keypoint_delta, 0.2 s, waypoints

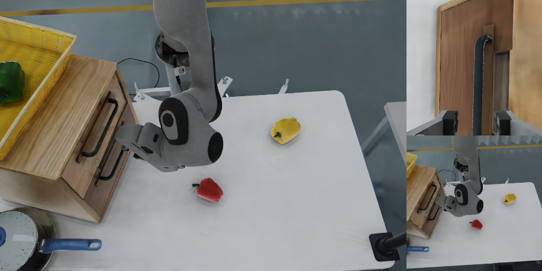R -215 846 417, -82 53 23, -51 -85 12, 35. Camera 997, -2 88 48, 100 2 0

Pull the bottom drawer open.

R496505490497499499496489501
